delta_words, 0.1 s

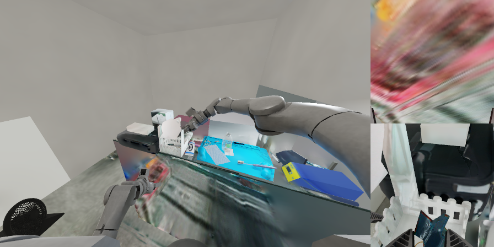R -54 381 652, -77 64 4, 9 4 99, 32. L -236 694 501, -1 76 65, 100 0 0, 119. Base. Camera 490, 0 41 91, 100 0 0

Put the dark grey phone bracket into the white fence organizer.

R right 4 down 4 away 2 tipaway 0 close 5 L right 0 tipaway 0 close 1 B500500500
